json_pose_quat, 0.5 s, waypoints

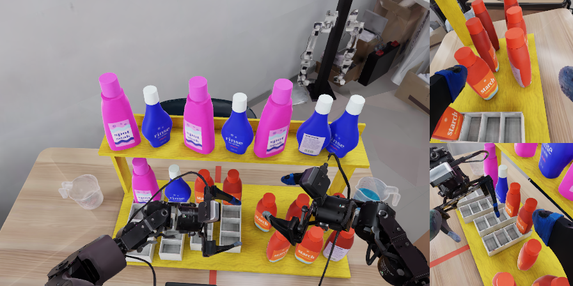R 296 -131 338, 44 84 -32, 89 -46 2, 90. L 296 -63 210, 10 -96 -26, -97 -4 -24, 90. Camera -79 -25 940, 65 4 -76, 5 -100 0
{"right": {"position": [0.296, -0.131, 0.338], "rotation": [0.297, -0.692, -0.428, -0.499], "gripper": 0.090}, "left": {"position": [0.296, -0.063, 0.210], "rotation": [0.347, 0.520, -0.601, 0.498], "gripper": 0.090}}

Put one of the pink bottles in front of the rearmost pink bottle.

{"right": {"position": [0.299, -0.148, 0.334], "rotation": [0.259, -0.722, -0.373, -0.522]}, "left": {"position": [0.308, -0.027, 0.244], "rotation": [0.316, 0.570, -0.562, 0.509], "gripper": 0.067}}
